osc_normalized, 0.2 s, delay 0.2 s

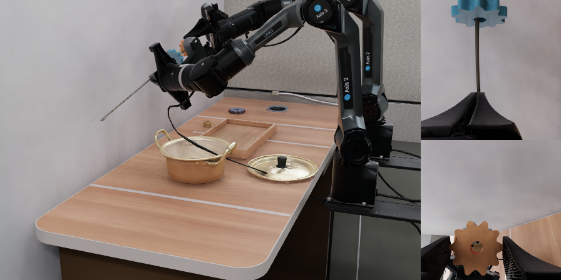R 443 -18 266, 58 75 -33, 2 -41 -91, 55. L 467 129 216, 84 -52 -15, -34 -29 -90, 3. Camera -157 1268 484, 37 -87 -31, -92 -39 0

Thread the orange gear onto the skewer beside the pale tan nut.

[-0.002, -0.002, 0.000, 0.000, 0.000, 0.000, 0.71, 0.000, 0.000, 0.000, 0.000, 0.000, 0.000, 1.00]
